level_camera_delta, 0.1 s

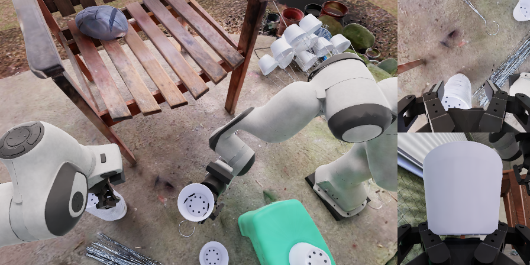R -21 690 101, -51 -49 -71, -82 2 58, 64. L -238 616 158, 7 100 4, 31 1 -95, 62. Camera 969, 0 88 48, 100 0 0

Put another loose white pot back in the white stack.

R500500500500500500500 L535487488500496501501
